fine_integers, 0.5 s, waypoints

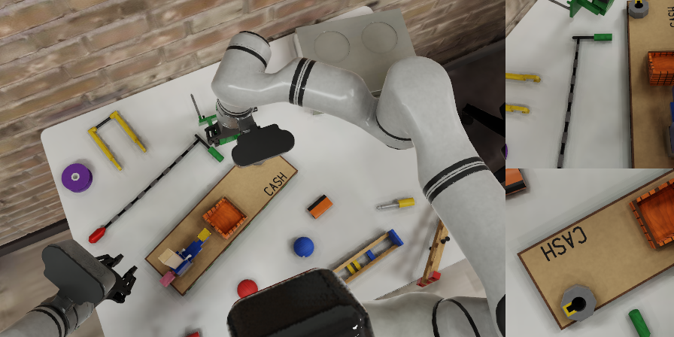R 426 -52 107, 9 8 -99, 4 100 8, 43. L 264 209 138, 31 -39 -87, -88 -47 -11, 25. Camera 116 27 990, 25 -11 -96, -39 -92 0
42581,-5225,10689,632,30455,1215,4338,26368,20903,13764,24460,-15186,7234,2496

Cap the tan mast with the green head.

35582,328,20868,8366,31536,3001,0,26364,20886,13766,24445,-15187,7241,2478
